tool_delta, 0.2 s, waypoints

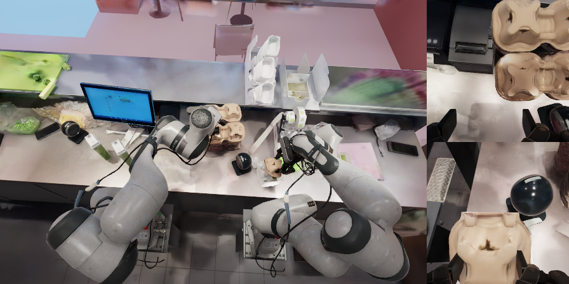R 335 1054 428, -48 87 -7, -6 5 100, 67. L -33 914 527, -1 93 37, 100 -2 8, 81. Camera 1250, 1 88 47, 100 -2 0

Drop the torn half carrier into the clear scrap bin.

R483506519498498492499 L505558523498495495501
